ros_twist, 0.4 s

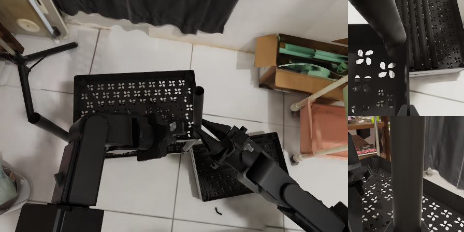R 525 140 401, 70 71 -9, 71 -70 2, 17. L 507 199 325, 0 -69 -73, -100 -1 0, 2. Camera 396 250 946, 27 -10 -96, -8 -99 8

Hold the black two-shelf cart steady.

right_twist: {linear: {x: -0.023, y: -0.021, z: -0.005}, angular: {x: 0.26, y: -0.27, z: -0.01}}
right_gripper: {position: 0.000}
left_twist: {linear: {x: -0.001, y: 0.000, z: 0.000}, angular: {x: 0.00, y: 0.00, z: 0.00}}
left_gripper: {position: 0.000}
